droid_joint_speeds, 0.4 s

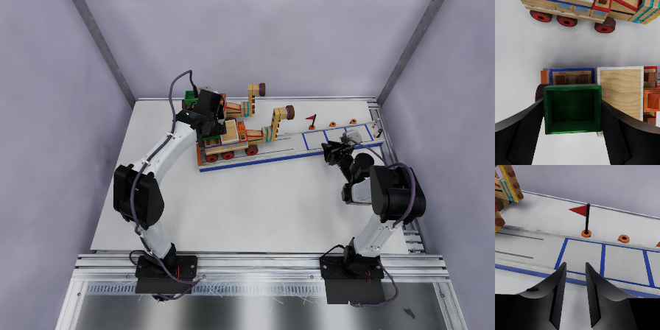R joints -4 102 26 74 -24 -1, 422 -263 116, 94 34 -3, 34 -94 -1, 23. L joints -23 101 91 -40 -22 -26, 433 171 188, 69 10 -72, 18 -98 3, 67. Camera -173 15 960, 51 2 -86, 1 -100 -2

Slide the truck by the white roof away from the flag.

[0.00, -0.03, -0.01, -0.03, 0.00, -0.01, 0.71, 0.02, 0.00, 0.00, 0.01, 0.04, 0.01, 0.20]
